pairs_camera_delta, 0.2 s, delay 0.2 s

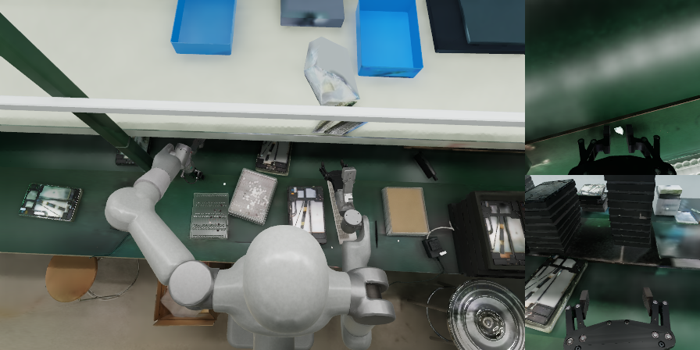R 284 -41 1149, -11 -82 57, 99 -12 2, 71. L -313 6 1334, 0 30 95, 96 28 -9, 21. Camera 1282, -1 -30 -95

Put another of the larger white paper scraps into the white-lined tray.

L: position x=+1 y=+0 z=+0 rotation rx=+0.0 ry=+0.0 rz=+0.1 grip=-6
